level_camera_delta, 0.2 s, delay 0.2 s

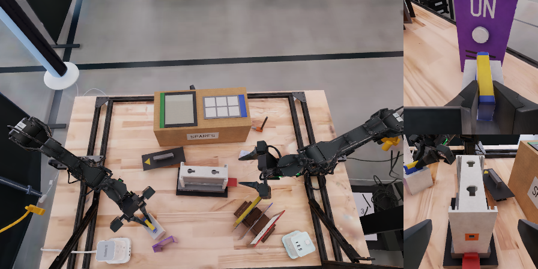R 135 838 243, -90 43 5, 5 -1 100, 79. L -200 948 87, 66 44 -61, -68 0 -73, 12. Camera 1034, 0 91 41, 100 1 0

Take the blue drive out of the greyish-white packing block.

R500500500500500500501 L499445501500500500488
